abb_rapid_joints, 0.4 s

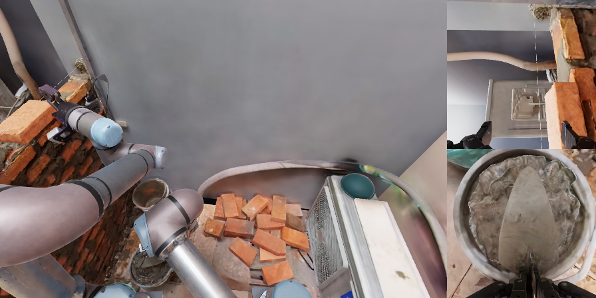R joints 133 -13 89 -166 -91 109, 353 265 221, 1 -3 -100, 91 41 0, 11. L joints 81 -83 114 -210 -23 -91, 548 535 1090, 53 85 0, 0 0 -100, 88. Camera -100 -26 1534, 69 -5 -72, -4 -100 3
T_ROB_R: MoveAbsJ [133.3,-12.7,89.2,-166.0,-91.1,109.5], vmax, fine, tool0;
T_ROB_R: g_MoveTo 11.1;
T_ROB_L: MoveAbsJ [80.9,-82.5,114.4,-210.4,-23.4,-90.6], vmax, fine, tool0;
T_ROB_L: g_MoveTo 87.6;

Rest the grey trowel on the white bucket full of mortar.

T_ROB_R: MoveAbsJ [136.0,-5.3,81.0,-163.8,-95.6,109.7], vmax, fine, tool0;
T_ROB_R: g_MoveTo 0.2;
T_ROB_L: g_MoveTo 87.2;
